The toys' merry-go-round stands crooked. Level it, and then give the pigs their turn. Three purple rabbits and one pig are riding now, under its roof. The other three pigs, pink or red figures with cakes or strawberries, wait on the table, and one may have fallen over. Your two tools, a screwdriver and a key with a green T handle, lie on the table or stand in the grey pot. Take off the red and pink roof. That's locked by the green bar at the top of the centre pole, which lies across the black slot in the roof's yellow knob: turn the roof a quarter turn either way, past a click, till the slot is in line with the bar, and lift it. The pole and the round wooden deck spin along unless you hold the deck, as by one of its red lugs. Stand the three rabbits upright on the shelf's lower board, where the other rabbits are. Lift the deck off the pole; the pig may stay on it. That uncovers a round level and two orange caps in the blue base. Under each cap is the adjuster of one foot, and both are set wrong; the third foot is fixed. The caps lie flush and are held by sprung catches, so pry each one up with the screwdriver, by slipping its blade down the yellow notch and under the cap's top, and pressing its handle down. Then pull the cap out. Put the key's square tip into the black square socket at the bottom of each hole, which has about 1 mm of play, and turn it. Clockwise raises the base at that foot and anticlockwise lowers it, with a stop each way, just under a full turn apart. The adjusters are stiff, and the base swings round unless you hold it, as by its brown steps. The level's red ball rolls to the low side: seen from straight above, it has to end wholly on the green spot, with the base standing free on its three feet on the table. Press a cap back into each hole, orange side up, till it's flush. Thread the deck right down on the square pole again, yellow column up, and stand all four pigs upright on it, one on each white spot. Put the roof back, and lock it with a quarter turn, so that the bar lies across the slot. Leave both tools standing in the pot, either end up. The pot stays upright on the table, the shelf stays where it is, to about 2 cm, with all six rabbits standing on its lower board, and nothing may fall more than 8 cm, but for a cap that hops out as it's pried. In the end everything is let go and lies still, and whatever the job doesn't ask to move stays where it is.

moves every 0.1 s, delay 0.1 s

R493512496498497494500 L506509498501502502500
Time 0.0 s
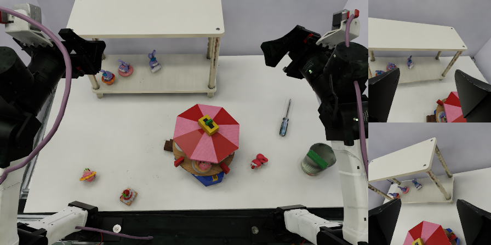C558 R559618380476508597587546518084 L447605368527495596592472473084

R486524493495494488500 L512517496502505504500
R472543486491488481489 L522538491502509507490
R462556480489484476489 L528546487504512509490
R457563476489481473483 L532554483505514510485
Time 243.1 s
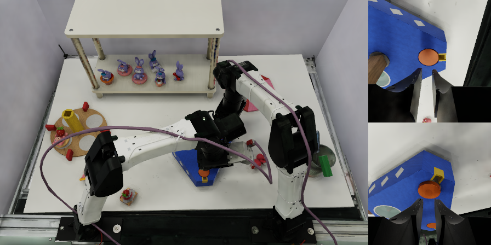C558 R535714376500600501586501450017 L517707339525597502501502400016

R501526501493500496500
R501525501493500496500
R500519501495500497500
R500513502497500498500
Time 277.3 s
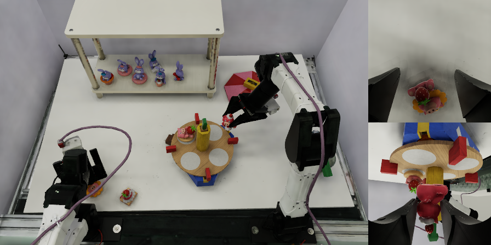C558 R535698374446582480537501407033 L416726340474569568593498538082

R465507511491504526490
R471515508494503520490
R479517501494502515490
R484516497493502511490
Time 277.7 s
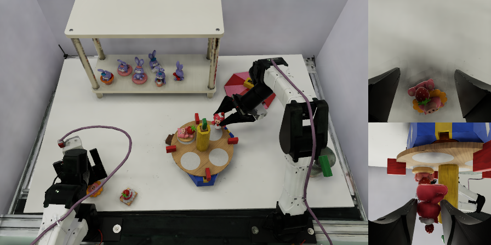C558 R529704377435573476535501406033 L416726340474569568593499538082

R486507497494502510490
R487500498496502510490
R487496498496502510490
R487496498495502510490
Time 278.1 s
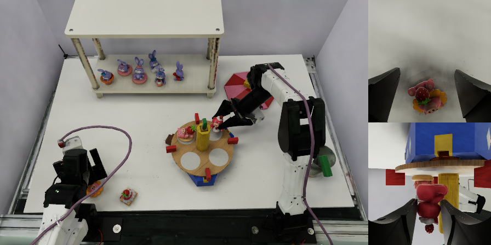C558 R529707377435572476535500406033 L416726340474569568593499538082

R487495497495502510490
R487495497495502510490
R488495497495502509490
R490495499496502508490
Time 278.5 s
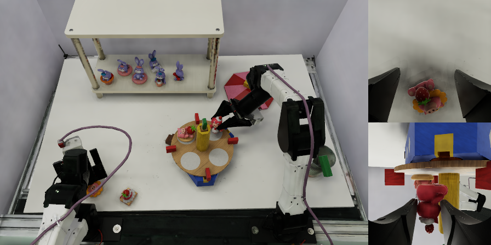C558 R527707376433569474535499406033 L416726340474569568593499538082

R493494501498502506490
R496494501499501504490
R498496501
R500498500
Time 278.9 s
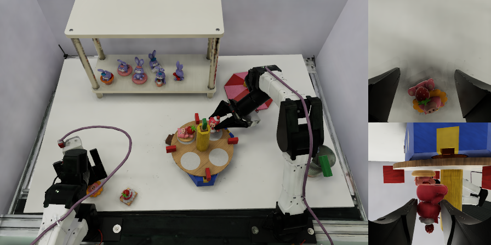C558 R525706376429565474533499406033 L416726340474569567593499538082

hold
hold
hold
R502508501504500495490 L504502489493496496500
R503516502507501491490 L507505478485493492500
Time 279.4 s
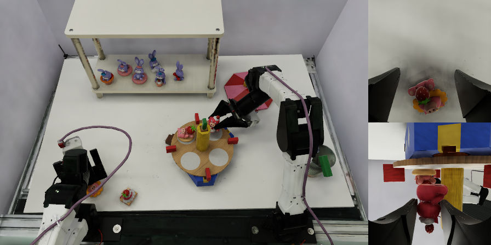C558 R525706376429565474533499406033 L416726340473570566593499538082

R503518499508500490490 L511502473480490489500
R503516497508500491490 L513497475480489488500
R503507499508499494490 L515495480483491488500
R503502500507500496490 L515494484486492489500
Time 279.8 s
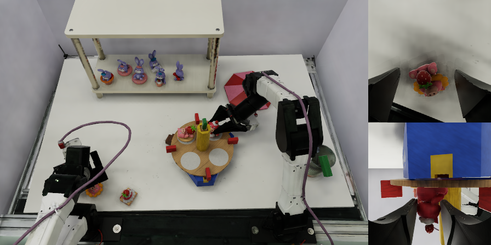C558 R525712375432568474533497406033 L418727333475583550590501544082

R504501500506499495490 L512500490491494491500
R504501500505500495490 L509505497496495494500
R504501500505499495490 L506511498498497496500
R504501500505499495490 L504514497499498498500
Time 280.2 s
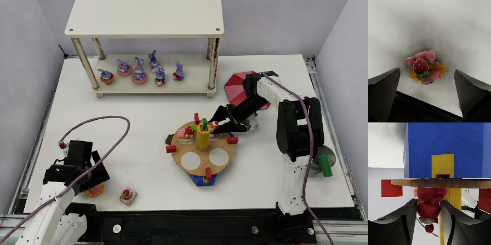C558 R525712375431569475533499405033 L421727330478589539587500549082

R504501500505499495490 L503513497
R504501500505499495490 L502509498
R504501500505499495538 L502504501
R504501500503500496538 L502503502
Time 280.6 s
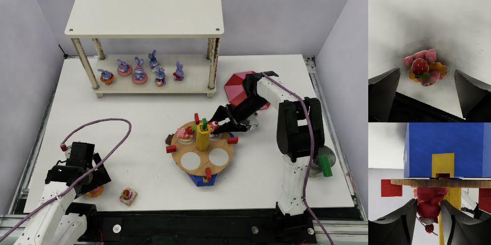C558 R525712374433571477533501406037 L421729329478590538587501549082

R503501500502500498533 L501503501
L501503501
R499496501 L501503500
R499495501 L501502501
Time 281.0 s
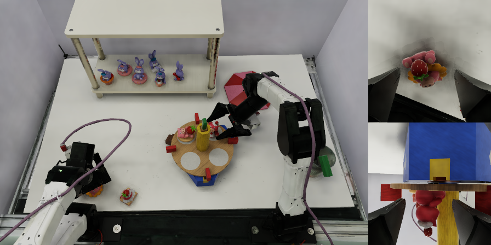C558 R526714374436574478534501406070 L421730330478590538587500550082

R499496501
R510490500498499502500
R521485500497498502500
R528481504497498502500 L500500499500500499489
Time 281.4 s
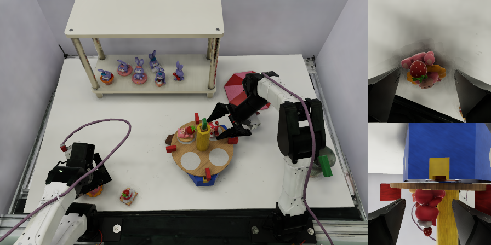C558 R527712374436573477535500406070 L422730330478590539586499550082

R533481510498499501500 L500500499500500499489
R527489510498500501500 L500500499499501500484
R520498508497499500500 L500500499499500500491
R511507502496498500500 L499500499499500501489
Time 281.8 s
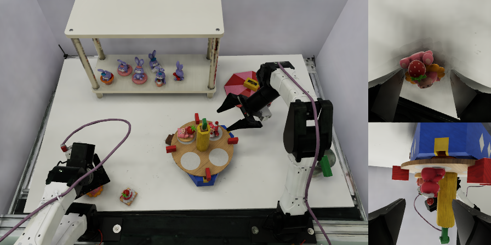C558 R536704379434573482531505405070 L422730330479590539587499550064

R506510500495498500500 L499499500500500500494
R503510499496498500500
R503510499496498499500
R503510500496499499500
